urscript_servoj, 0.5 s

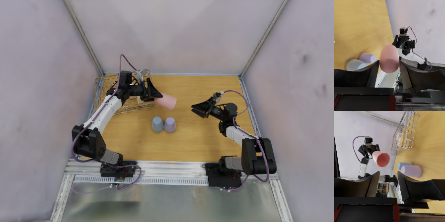R joints 4 75 26 48 -54 75, 293 -127 217, 53 85 -2, 19 -14 -97, 57. L joints -14 84 73 -24 51 -38, 321 78 278, 32 -88 -36, -26 -45 85, 62. Camera -170 16 945, 52 1 -86, 3 -100 0
servoj([0.0732, 1.3056, 0.4548, 0.8301, -0.9366, 1.3170]) # right
rq_move(87) # right
servoj([-0.2386, 1.4627, 1.2732, -0.4119, 0.8885, -0.6613]) # left
rq_move(72) # left

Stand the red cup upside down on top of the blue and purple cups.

servoj([-0.0431, 1.1241, 0.6112, 0.1494, -1.0096, 0.9438]) # right
rq_move(19) # right
servoj([-0.4850, 1.5677, 1.6901, -1.0305, 0.3687, -0.4264]) # left
rq_move(194) # left
